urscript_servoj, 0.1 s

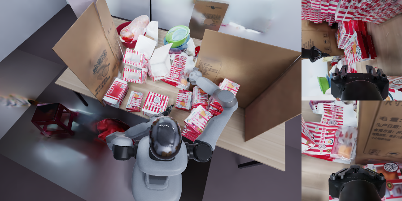R joints -144 -59 83 66 150 -30 39, 723 -292 220, 46 -10 -88, -20 -98 0, 0. L joints 50 -64 29 -114 67 30 39, 463 -114 177, 71 -54 -45, -36 27 -89, 56. Camera -184 43 1466, 48 3 -87, 4 -100 -1
servoj([-2.5168, -1.0319, 1.4523, 1.1458, 2.6167, -0.5151, 0.6851]) # right
rq_move(255) # right
servoj([0.8663, -1.1129, 0.5103, -1.9867, 1.1612, 0.5194, 0.6757]) # left
rq_move(115) # left

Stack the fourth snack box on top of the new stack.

servoj([-2.5167, -1.0270, 1.4728, 1.1409, 2.6117, -0.5244, 0.6944]) # right
servoj([0.8941, -1.2022, 0.5057, -1.8483, 1.2050, 0.4808, 0.6129]) # left
rq_move(112) # left
